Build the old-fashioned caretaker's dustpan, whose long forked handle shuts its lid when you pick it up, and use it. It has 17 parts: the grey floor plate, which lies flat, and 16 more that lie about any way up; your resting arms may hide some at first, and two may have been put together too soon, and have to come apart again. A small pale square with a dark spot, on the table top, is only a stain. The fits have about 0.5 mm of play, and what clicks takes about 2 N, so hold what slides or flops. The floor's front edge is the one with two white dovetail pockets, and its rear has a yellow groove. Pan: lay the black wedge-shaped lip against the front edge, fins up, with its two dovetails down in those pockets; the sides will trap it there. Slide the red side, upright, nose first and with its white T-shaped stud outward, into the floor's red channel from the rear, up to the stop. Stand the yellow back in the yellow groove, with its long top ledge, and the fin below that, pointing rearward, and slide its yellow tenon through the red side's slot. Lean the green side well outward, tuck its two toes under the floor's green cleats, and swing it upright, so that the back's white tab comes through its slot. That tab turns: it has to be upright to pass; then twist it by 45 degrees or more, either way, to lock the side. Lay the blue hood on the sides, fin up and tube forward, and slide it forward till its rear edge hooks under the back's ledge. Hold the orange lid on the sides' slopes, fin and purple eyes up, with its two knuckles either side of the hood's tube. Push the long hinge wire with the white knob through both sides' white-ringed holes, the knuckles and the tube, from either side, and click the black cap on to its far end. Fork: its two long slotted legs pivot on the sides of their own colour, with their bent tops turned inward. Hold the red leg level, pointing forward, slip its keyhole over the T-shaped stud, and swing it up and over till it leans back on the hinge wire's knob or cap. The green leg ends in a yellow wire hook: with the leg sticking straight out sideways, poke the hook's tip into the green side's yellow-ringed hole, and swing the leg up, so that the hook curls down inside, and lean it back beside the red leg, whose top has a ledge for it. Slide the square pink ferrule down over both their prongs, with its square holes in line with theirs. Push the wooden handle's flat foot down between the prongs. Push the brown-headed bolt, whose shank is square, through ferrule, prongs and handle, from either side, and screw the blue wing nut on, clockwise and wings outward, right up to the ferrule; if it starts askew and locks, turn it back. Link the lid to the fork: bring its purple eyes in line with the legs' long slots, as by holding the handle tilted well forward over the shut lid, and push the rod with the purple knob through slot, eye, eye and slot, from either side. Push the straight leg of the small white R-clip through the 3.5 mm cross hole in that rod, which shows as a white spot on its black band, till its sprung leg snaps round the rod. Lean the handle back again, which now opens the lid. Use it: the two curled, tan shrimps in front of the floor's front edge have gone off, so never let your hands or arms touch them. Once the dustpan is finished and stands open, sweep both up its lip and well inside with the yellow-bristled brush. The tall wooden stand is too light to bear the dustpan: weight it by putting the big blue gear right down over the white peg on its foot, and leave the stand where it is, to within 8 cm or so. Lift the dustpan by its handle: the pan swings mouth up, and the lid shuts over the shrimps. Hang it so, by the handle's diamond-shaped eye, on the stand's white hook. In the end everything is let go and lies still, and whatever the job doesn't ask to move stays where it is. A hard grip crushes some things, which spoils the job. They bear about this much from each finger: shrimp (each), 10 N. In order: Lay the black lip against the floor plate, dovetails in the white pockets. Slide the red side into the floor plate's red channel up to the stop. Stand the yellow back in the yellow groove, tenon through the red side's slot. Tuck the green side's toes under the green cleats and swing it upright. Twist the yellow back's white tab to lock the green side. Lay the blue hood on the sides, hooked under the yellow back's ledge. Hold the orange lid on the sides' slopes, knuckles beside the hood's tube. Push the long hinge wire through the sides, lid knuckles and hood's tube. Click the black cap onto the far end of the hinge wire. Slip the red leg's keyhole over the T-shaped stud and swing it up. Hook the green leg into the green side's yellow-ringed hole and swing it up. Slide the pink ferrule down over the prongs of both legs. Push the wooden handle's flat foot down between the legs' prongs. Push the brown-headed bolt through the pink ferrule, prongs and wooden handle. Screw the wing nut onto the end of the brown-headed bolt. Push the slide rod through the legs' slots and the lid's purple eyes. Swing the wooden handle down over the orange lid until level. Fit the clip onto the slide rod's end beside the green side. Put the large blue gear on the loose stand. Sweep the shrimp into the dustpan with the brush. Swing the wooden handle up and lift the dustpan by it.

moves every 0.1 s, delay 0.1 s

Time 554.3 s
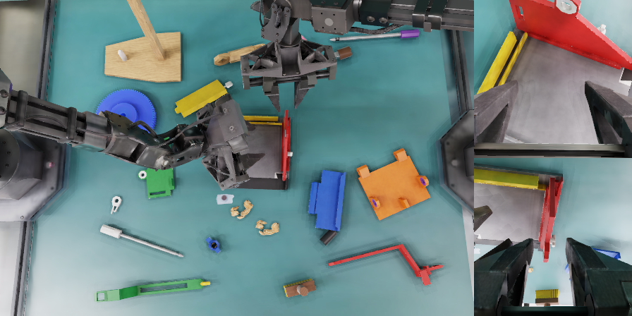C577 R516670314505594466599499514025 L501682302575564520530495405051

R497502503509486501500 L494469475493511501500
R497504503509487500500 L489470476494512502500
R496505504509487500500 L485469476494513503500
R496505503509487500500 L483468476494512504500
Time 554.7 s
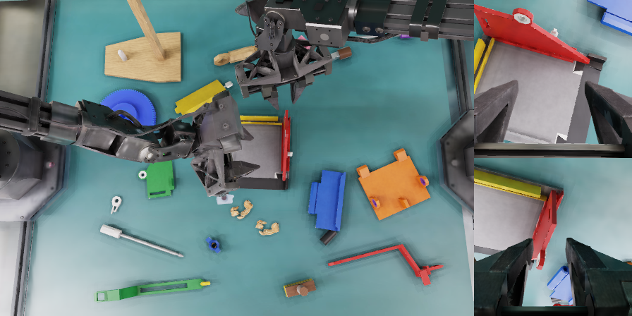C577 R516670316509597478596498529025 L499671294575566504518486403051

R495506503509486500500 L478469480495511505500
R495507503509486500500 L474471484497511506500
R494508504509486499500 L471471486499512507500
R496508501505490499500 L480481492500507504500
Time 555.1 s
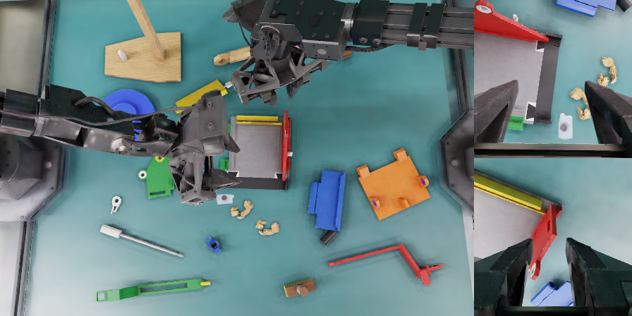C577 R514670318510599490591495542025 L492661287570571489505480402051

R496508502505490499500 L477483494500506505500
R495510503507489498500 L471483496501506507500
R494510503509487498500 L465478496501507508500
R495510500506490498500 L476486498501505505500
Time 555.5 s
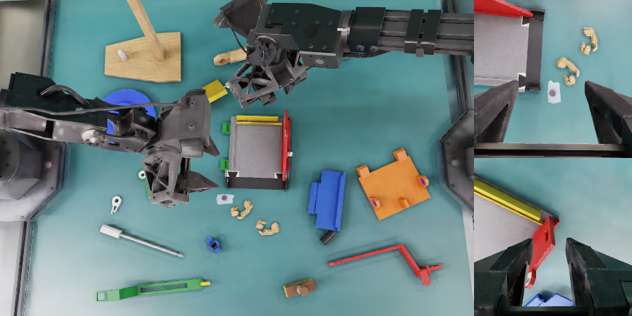C577 R513670319510599499585492551025 L483654284563576483498480402051

R495509501505490498500 L475488501502503505500
R494509503506488498500 L469488503503503507500
R493509504508487498500 L463485504504504509500
R494509501506490498500 L474491503503503506500
